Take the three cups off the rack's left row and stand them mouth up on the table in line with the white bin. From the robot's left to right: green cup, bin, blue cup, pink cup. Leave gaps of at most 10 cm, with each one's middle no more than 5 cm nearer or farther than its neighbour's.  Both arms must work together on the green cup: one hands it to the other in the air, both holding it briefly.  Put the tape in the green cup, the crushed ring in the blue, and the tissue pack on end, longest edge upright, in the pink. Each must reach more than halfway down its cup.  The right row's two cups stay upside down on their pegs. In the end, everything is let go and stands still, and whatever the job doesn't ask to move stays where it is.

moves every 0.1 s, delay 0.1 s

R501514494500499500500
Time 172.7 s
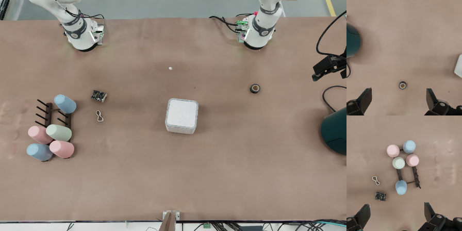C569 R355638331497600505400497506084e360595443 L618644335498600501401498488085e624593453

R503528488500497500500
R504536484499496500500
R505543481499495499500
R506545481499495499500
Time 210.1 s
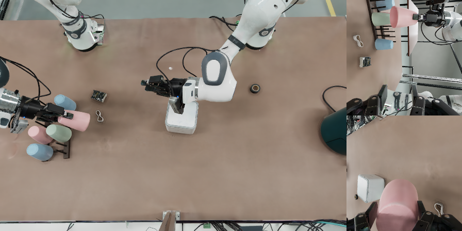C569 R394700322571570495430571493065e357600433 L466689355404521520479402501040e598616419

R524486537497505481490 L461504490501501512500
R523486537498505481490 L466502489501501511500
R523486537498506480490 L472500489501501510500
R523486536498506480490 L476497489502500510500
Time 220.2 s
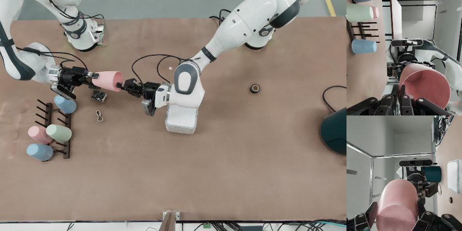C569 R428686358596483479517599496064e358597439 L439693357403505522495400500004e585635410

hold
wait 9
R500500499500501500520
R499501500500501500520
R498501500500501500520 L501499499
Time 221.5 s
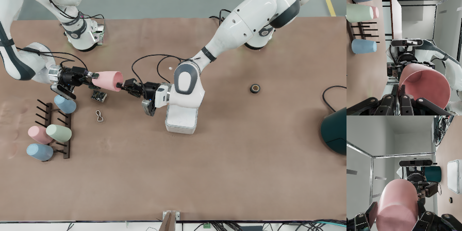C569 R428686358596483479517599496069e358597439 L439693357403505522495400500004e585635410

R498501500500501500516
R484504502501501503500 L513502498499499497496
R471507505502500505500 L524505497499499495496
R471507506502500506500 L525506498499499494496
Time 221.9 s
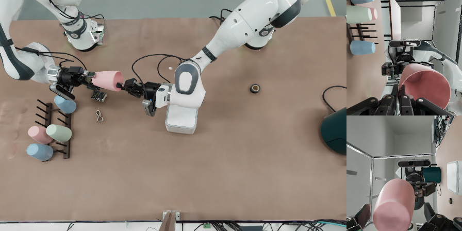C569 R426686357596484478516599496084e358597439 L441691356402504522496400500004e586634410

R468509505504501511500 L523513503498500488496
R469510506506502517500 L518520508496501481496
R470510507508502522500 L513527512494502475496
R469506507509502526500 L509529513494503471496
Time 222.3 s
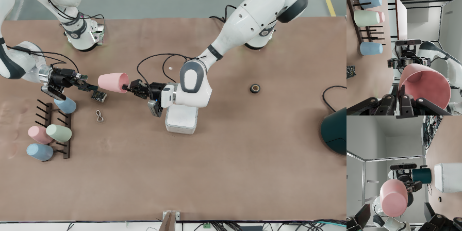C569 R416692357597494476506600502084e356596441 L446693355403514521487401503004e588630412

R468504508509503527500 L507529513493503470496
R467503510508503528500 L506529512493502470496
R467505511508504527500 L507529510493501470496
R466507512508504527500 L508530508493501470497
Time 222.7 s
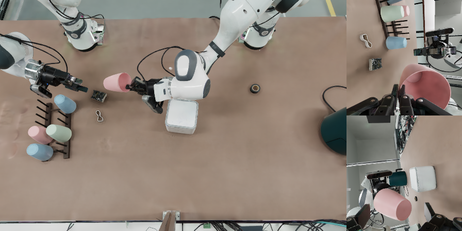C569 R406696356594523475480597512084e359593453 L448701359412541523461409511004e585625418

R466509511508504526500 L508529507492501471497
R467510511508504526500 L507528505492501471497
R467510510509504526500 L505526503491500472497
R468510509509504526500 L503525502491500472497
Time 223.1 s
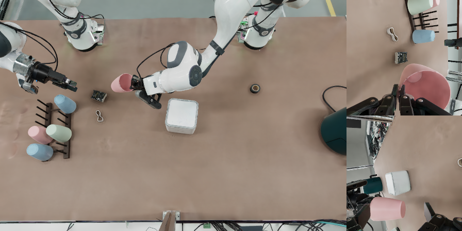C569 R395701357584549476455587522084e362591462 L451709363428566522436425518003e580623424

R468509507508504526500 L502524503491501472497
R467508505508504526500 L502525504492502472497
R467507504507503526500 L501526502492502472497
R466507502507503526500 L499529499491501472497
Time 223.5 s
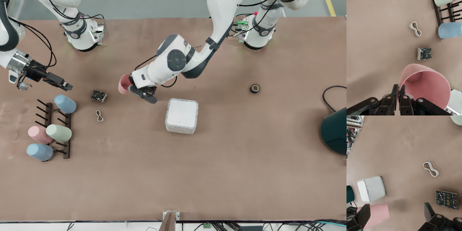C569 R384707358567572480435569532084e365591467 L454715366450585518419447525003e574624429

R466506501507503526500 L497531497491501473497
R466507501507503526500 L496532497490501473497
R466506500507503526500 L495537495491501477497
R466507500507503526500 L494541494491501481497
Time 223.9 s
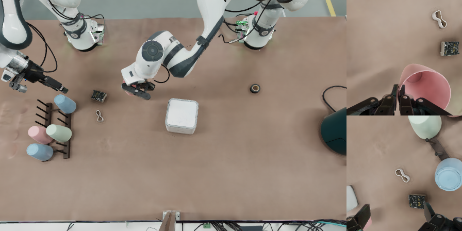C569 R373712359544589487420545540084e367591468 L457722369474595514409471530003e567630432

R469506499507503524500 L493543492492500487497
R473505498506503521500 L494540491493499491497
R478504497505502516500 L495533491494499493497
R482504496504501513500 L495526491495499495497
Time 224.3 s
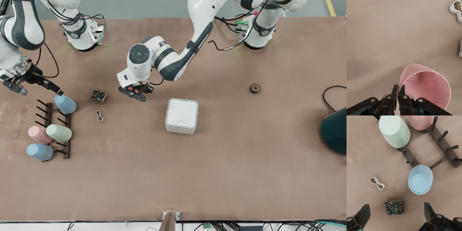C569 R363715360520598494413521546084e369592467 L456733369485598512407481532003e561639432

R486505495503501511500 L494520491494499496497
R489505493502501509500 L494516491494499497497
R492504493502500507500 L494514491494499497497
R493503493502500506500 L493513491494499497497
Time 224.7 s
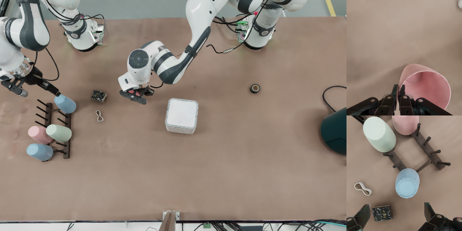C569 R358716361508600497413508548084e370592466 L457739369486598512407483532003e560643431

R493503493501500505500 L493514492494499498497
R494503493501500505500 L493514491494499498497
R496502493501500504500 L493513492494499498497
R497502493501499504500 L494512493495499498497
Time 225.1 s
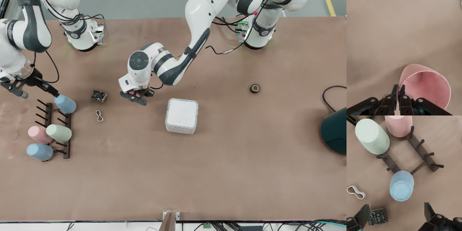C569 R355717360503600499413503549084e369592464 L457741369486598512407483532003e560644431

R499501493500499503500 L493509493495499498497
R500500493 L493507493495499498497
R501499494 L493506493495499498497
R501499494 L493505493495499498497
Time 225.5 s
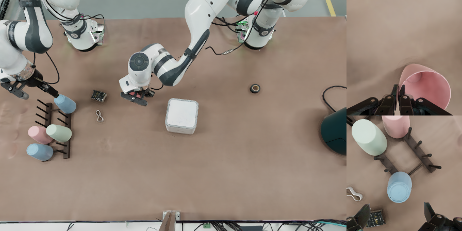C569 R355718360501600500413500549084e369592463 L457743369487598512407484532003e559645431

R501499494 L493506493495499498497
R501499494 L493505494495499498497
R501500494 L494504496496500499497
R501500496 L496501497
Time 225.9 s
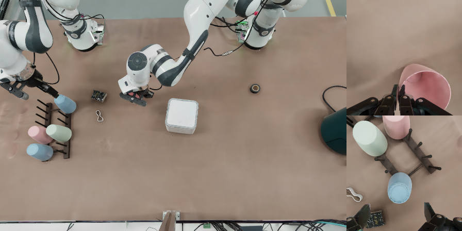C569 R355717360500600500412500548084e369592463 L456744368488599509406486531003e559647431

R501501498 L499501498
L501501498
L502501498
L503501499
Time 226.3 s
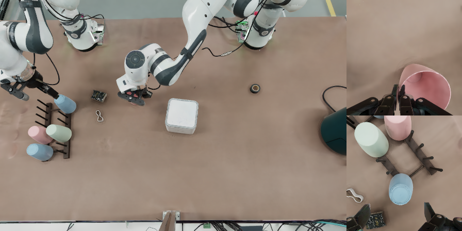C569 R355718359500600500412500548084e369592462 L454744367488599507406486532003e558648431

L503501499
L503501499
L502501500
L502501500
L502501500
R500514500500500500493 L502501500500500500533
R500529501500500500493 L502501500500500500533
R500533502501500500493 L502501501500500500533
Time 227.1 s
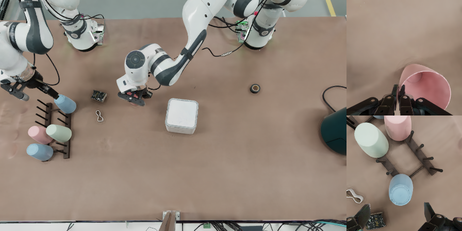C569 R355718358499600499412500548081e368592461 L455744367488599507406487532009e558648431

R501542504 L501500501501500500521
R500543504 L500498502501500500508
R500540503 L499496502
R500529504 L499496502
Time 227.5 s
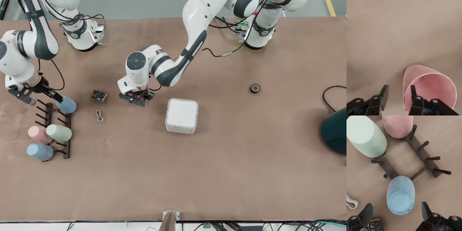C569 R355729358499600500412499548077e364593454 L456745366488599507406487532036e558648431

R499524504 L499496503
R499520504 L499496503
R498518504 L499496502
R499517505 L499496502
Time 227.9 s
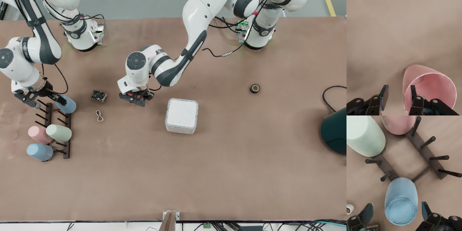C569 R355736358500600500412500548077e360594448 L455745367488599507406487532036e558648431

R498516506 L499497502
R498514506 L500498502
R498513506 L501499501
R497513506 L502499501
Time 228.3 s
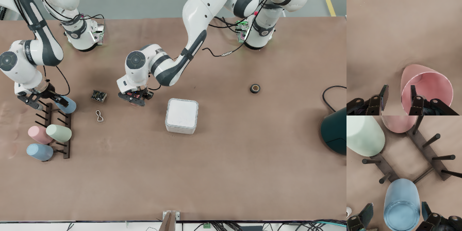C569 R356740357500600500412500548077e358595445 L455744367488599507406486532036e558648431

R497512506
R497510507
R497507507
R496505507
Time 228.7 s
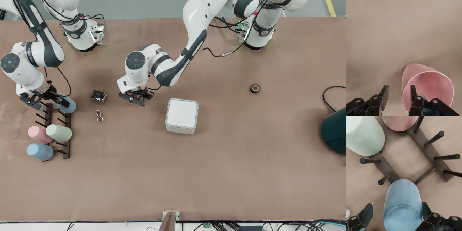C569 R356742357500600500412500548077e357595443 L455744367488599507406487532036e558648431

R496503506
R495503506
R496503506
R497502505
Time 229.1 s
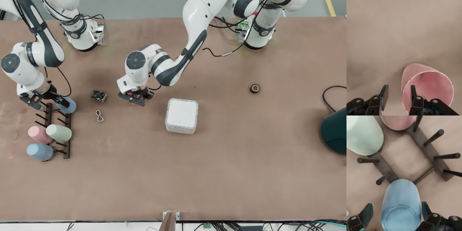C569 R355743358500600501412500548077e357596443 L455744367488599507406486532036e558648431

R499500503
hold
R500498500
R500498500
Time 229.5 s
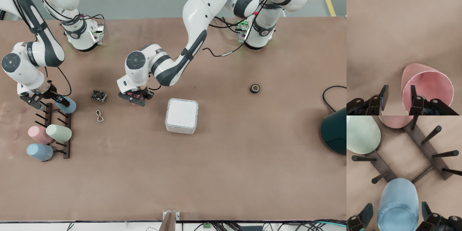C569 R355744359500600501412500548077e357596443 L455744367488599507406486532036e558648431

R500498500
R500498500
R500498500
R500498500
R500498500
R500498500
R500498500
R500498500
R500498500
R500498500
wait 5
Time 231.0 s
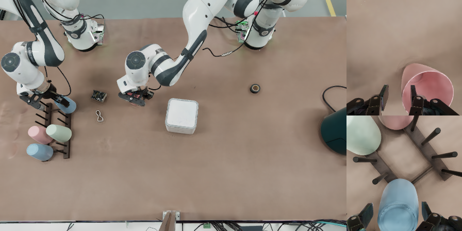C569 R355743359500600500412500548077e357595443 L455744367488599507406486532036e558648431

hold
R501500501500500500460
R500500501500500500460
R500500501500500500460
R500500502500500500460
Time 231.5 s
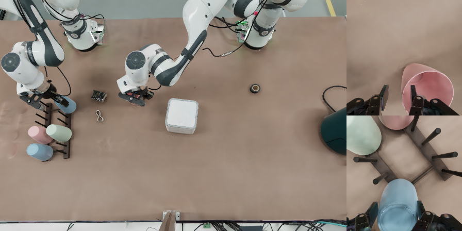C569 R355743359500600500412500548063e357595443 L455744367488599507406486532036e558648431

R500501501500500500460
R500500501500500500460
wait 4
R500497500
R500494500
R500491500
R501490500
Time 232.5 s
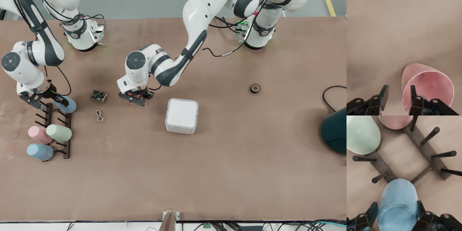C569 R355743359499600500412499548063e357595444 L455744367488599507406487532036e558648431

R501489500
R502488501
R503488501
R503489501
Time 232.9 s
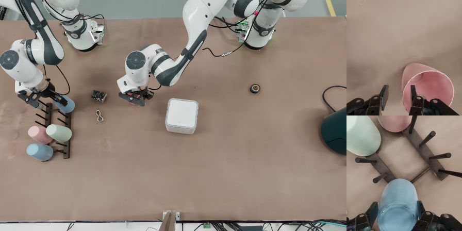C569 R354740359498600499413499548063e358595446 L455744367488599508406487532036e558648431

R503489500
R503488500
R504488500
R504489500
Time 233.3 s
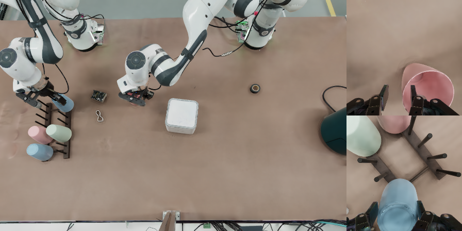C569 R354738359498600499413499549063e360594448 L455744367488599508406487532036e558648431

R504488500
R504488499
R504487499
R505488499
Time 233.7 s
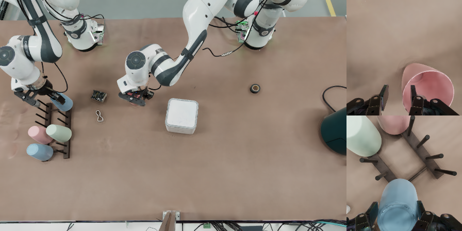C569 R354735359498600500413498549063e361593450 L455744367488599508406487532036e558648431

R505491499
R505493498
R505496498
R505497498
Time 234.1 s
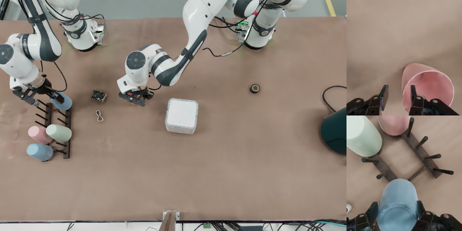C569 R354733359498600499413498549063e362593452 L455744367488599508406487532036e558648431

R504497498
R504497498
R504497498
R502497497
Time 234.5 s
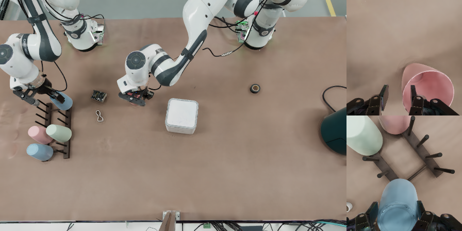C569 R355733360499600500412499548063e363593452 L455744367488599508406487532036e558648431

R501497497
R500498497
hold
hold
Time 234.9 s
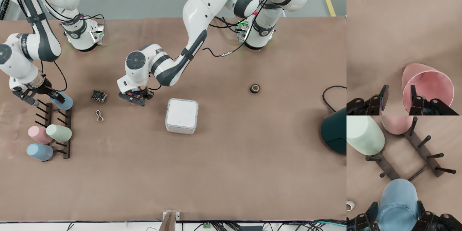C569 R355732359499600500412500548063e363593452 L455744367488599508406487532036e558648431

hold
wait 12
R500496500 L500486500
R500490500 L500471500
R500484500 L500457500
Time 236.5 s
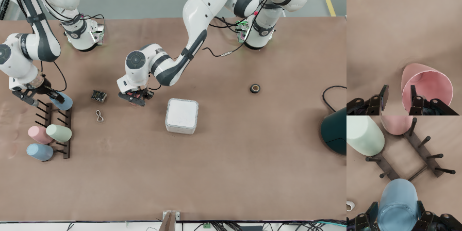C569 R355732359500600500412500548063e363593452 L455743367488599507406486532036e558647431

R500484499 L502463501
R499479500 L503461500501500501500
R499475501 L504461498502499504500
R499476501 L505467498502499504500
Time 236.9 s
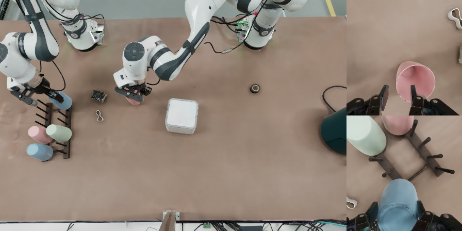C569 R355730359501600501412500548063e363593454 L453731367485599507407484532036e560642432

R498471501 L504466496505499510500
R498467501 L501464495507499516500
R499459502 L499462494509499522500
R499453502 L500461493509499524500
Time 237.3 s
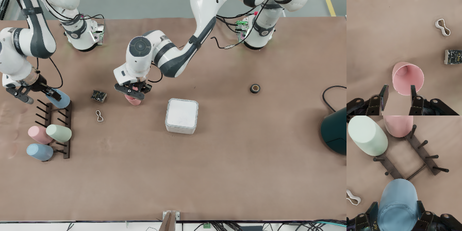C569 R355723359501600501412500548063e366592458 L453720364474596508408473529036e564635432

R506453501497500497490 L500459494509500525500
R512457501495499493490 L499458495508500526500
R521467502493498486490 L498457496508500526500
R527476502491498482490 L497457496507499526500
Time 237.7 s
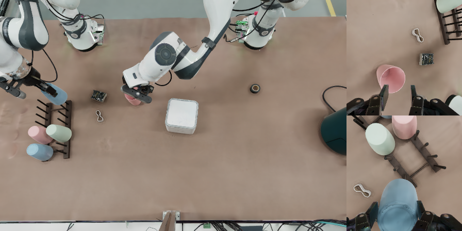C569 R359711358507600499412507547063e369592466 L451708361450585515418448523036e573626429

R530483503490498480490 L497457495507499526500
R531488505490498479490 L497456493506499526500
R532490507491498479490 L497457492506499526500
R532490507491498479490 L497457491506499525500
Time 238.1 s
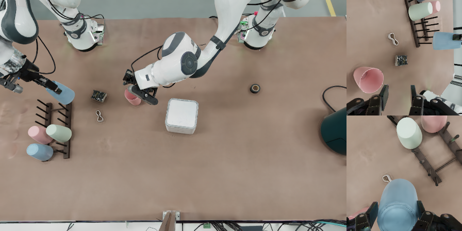C569 R370705357531595490415532542063e368592471 L450695359429568519434427517036e580621426

R532489507490499478490 L497460491505499523500
R533488507490499478490 L496462491504499521500
R532489507491499478490 L496466491503499519500
R532489507491499478490 L496469492503499517500
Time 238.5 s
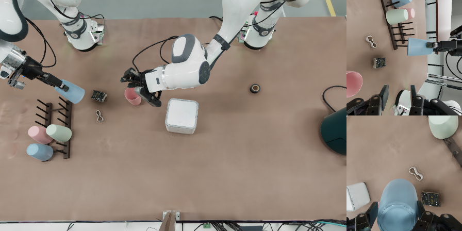C569 R382701356555582483426557535063e366591473 L449685357416550521451413511036e585619423

R532489507491499478490 L497472493503499515500
R532490506491499478490 L498475493502500514500
R531492506492499478490 L499477494502500512500
R531493505492498478490 L499480494501501511500
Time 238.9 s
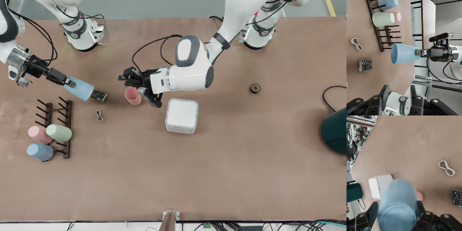C569 R394696357574563477443578526063e364591473 L448679355410539520462408507036e588619422

R531496503493498478490 L500482495501501509500
R531499501493498478490 L500483495501501508500
R531502500494498478490 L500485495501501507500
R531504499495498478490 L500486496501501507500
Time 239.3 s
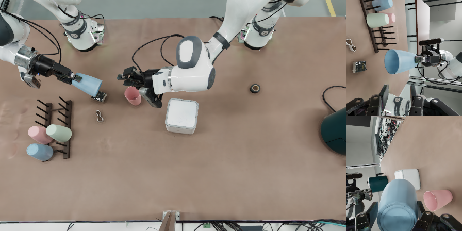C569 R405690358588539474464592514063e362591471 L448677355408534520466406506036e589619421

R531505499495498478490 L500488496500501506500
R531505499495498478490 L500489496500502506500
R520509499498499485490 L500489496500502505500
R518510499498499486490 L500489495500502505500
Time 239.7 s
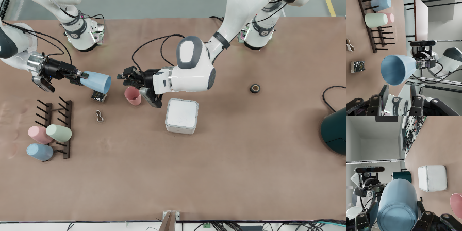C569 R416686358596514474487599504063e360592461 L447676355408533520467406506036e589619421

R517507499499499487490 L500490495500501504500
R518505498498498487490 L499493495500500503500
R513508498500498491490 L498495496
R512510497501498492490 L496498498
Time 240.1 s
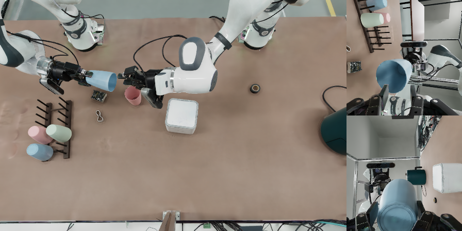C569 R422685359597498475501600499063e360593453 L448674354407530521471405506036e590619420

R511510496501499493490 L496499499
R511509497501499493490 L497501499
R511510498501498494490 L497502498
R511511499502498494490 L498503498
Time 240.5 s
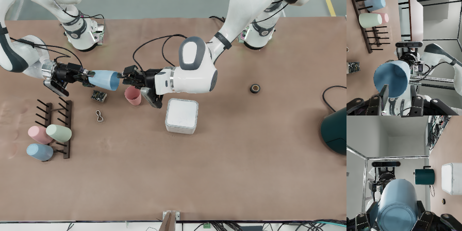C569 R425683359596489476510599495063e360594446 L448673354407529521471404506036e590619420

R511511498502498494490 L498502499
R512511498502498495490 L498502499
R510512499502498497490
R507512499503499498490
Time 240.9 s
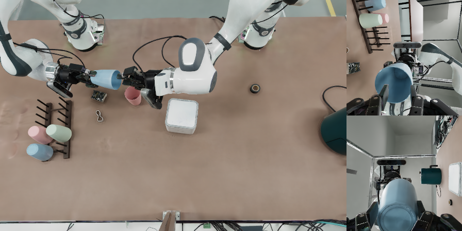C569 R427683358596483477516599493063e360595443 L448674353407529521471404506036e590620420

R505512499504499499490
R504512500504499500490
R503512500504499500490
R503512500504499500490
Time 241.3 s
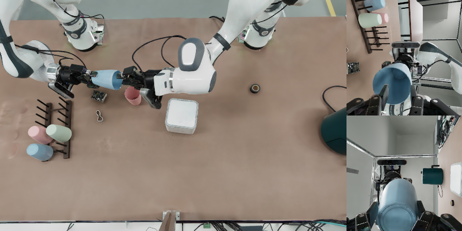C569 R428683358596482478517598493063e360596441 L447674354407529521472404506036e590620420

R503511500504499500490
R502509499503499500490
R500505498
R498502498
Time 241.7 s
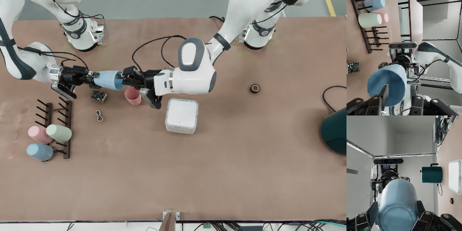C569 R429686359596482478517598495063e360597439 L447674354407529521472404506036e590620420

R497499499
R497498500
R498498501
R499498502
